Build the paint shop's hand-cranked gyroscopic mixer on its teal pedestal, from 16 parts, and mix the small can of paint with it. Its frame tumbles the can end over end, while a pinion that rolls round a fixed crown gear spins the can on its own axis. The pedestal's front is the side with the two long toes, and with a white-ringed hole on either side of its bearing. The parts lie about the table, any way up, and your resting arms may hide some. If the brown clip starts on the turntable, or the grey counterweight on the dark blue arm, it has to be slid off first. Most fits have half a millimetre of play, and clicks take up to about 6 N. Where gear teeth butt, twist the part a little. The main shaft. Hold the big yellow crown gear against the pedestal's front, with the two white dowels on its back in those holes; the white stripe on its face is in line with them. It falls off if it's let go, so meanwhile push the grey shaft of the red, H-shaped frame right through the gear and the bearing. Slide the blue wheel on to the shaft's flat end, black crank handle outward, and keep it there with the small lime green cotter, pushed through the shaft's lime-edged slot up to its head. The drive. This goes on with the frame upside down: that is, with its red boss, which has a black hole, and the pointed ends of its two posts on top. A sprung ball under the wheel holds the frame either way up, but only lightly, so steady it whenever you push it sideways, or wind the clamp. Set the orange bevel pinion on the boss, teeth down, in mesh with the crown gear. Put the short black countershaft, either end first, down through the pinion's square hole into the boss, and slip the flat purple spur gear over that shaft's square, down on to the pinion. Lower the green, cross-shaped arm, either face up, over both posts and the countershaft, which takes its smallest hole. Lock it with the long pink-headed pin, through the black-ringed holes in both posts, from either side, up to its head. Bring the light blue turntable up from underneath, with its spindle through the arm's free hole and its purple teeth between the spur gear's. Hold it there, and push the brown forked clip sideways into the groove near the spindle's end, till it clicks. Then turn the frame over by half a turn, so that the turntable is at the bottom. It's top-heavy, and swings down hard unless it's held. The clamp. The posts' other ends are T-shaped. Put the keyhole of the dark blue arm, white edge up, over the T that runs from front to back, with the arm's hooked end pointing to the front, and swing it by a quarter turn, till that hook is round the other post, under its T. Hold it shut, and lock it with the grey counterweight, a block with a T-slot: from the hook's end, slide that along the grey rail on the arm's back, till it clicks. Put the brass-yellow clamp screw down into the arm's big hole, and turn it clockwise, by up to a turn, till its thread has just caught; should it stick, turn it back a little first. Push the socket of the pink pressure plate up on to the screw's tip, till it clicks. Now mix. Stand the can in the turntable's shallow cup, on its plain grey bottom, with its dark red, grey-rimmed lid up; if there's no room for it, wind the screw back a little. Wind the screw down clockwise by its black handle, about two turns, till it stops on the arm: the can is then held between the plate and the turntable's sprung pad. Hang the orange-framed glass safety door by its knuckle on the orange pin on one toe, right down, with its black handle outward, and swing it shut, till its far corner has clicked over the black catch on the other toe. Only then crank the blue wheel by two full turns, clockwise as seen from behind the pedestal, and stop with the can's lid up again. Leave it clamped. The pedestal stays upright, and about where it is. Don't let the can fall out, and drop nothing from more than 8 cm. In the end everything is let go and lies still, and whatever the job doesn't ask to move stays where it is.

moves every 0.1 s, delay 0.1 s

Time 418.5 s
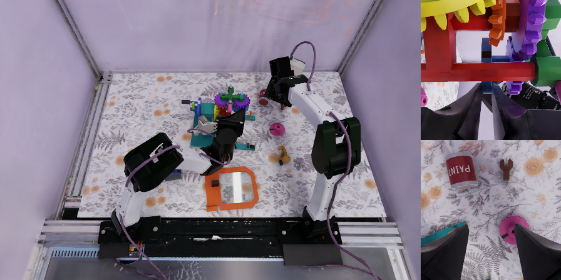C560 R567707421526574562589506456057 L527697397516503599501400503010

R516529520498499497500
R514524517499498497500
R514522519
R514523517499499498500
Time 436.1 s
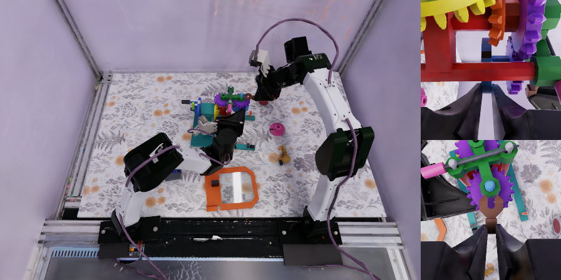C560 R535680399428565524534503594012 L527697397516503599501400503010

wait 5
R499500500
R498501500
R497501500
R497502501
R496502501
R495502501
R494502501
R493502502
R493502501
R494502502
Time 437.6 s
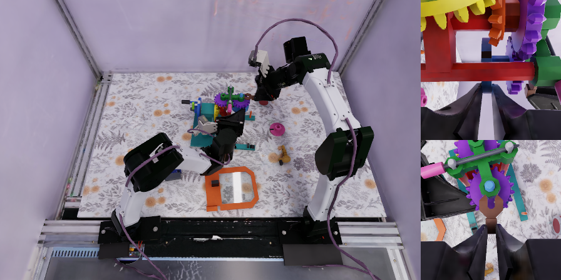C560 R535680399428566524534503594012 L527697397516503599501400503010

R495501502
R495500502
R495500502
R496501501
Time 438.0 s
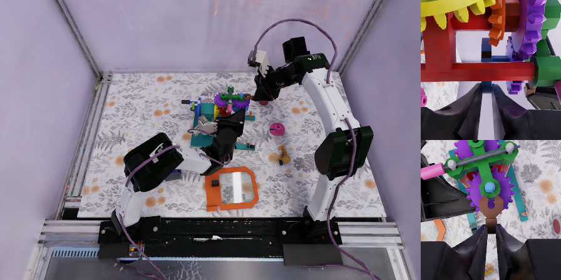C560 R534680400428565524534502594012 L527697397516503599501400503010

R497501501
R499502500
R500503500
R500502500
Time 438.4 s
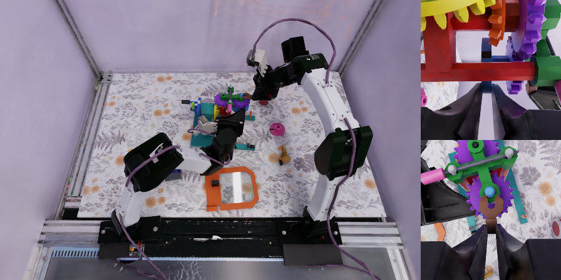C560 R533680400428565525535502594012 L527697397516503599501400503010

R500502499
R501502500
R501502499
hold
hold
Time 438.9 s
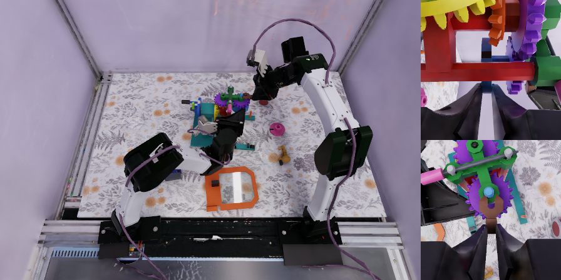C560 R533680400428565525535502594012 L527697397516503599501400503010

hold
hold
R500500499
hold
hold
hold
hold
R500500499499499500490
R500500498
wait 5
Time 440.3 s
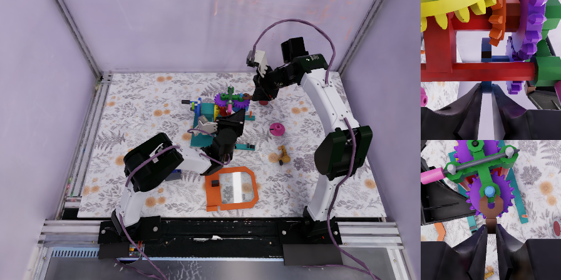C560 R533681400428565525534503594012 L527697397516503599501400503010

hold
hold
hold
hold
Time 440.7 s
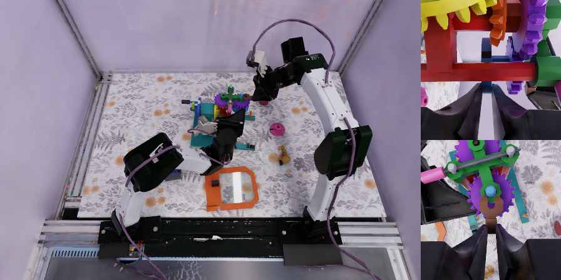C560 R533681400428565524534503594012 L527697397516503599501400503010

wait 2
R499500501
hold
R498500502
R497500502500499501490
R496500502
R496500502
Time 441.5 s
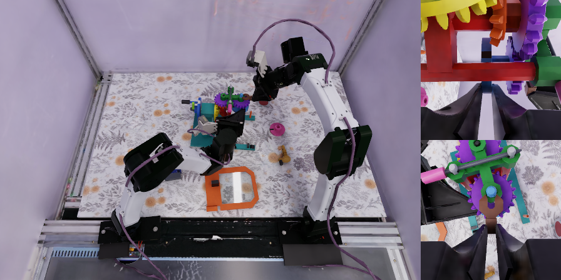C560 R533681400428565523534504594012 L527697397516503599501400503010

R496500502
R496500502
R496500502
R496500501
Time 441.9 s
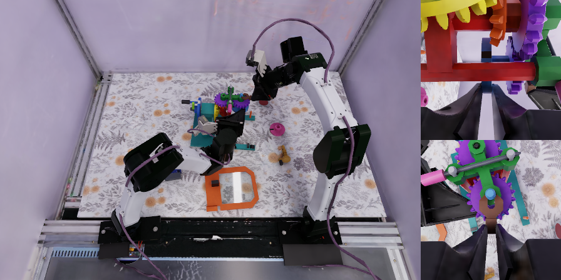C560 R533681400427565523533504594012 L527697397516503599501400503010

R496500501
R497500501
R497500501
R497500501
hold
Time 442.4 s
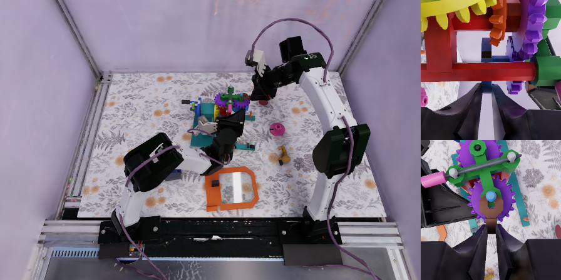C560 R532681400427565523533504594012 L527697397516503599501400503010

hold
hold
hold
R499500501
R498500501
